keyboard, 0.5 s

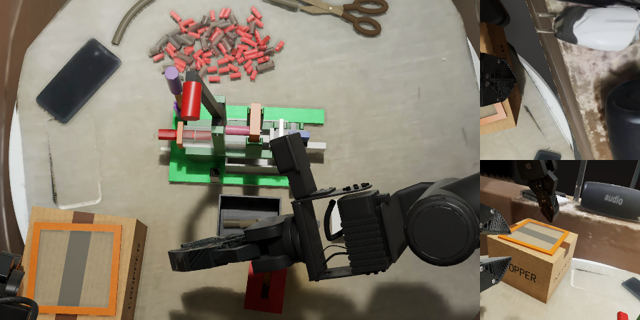R -71 841 49, -88 47 -10, 42 85 31, 30. L -314 871 37, -19 92 35, 32 -28 90, 0. Camera 1005, 0 98 21, 100 0 0

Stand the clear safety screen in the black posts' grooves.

R> a8 f20 s36 k6 e14 j13
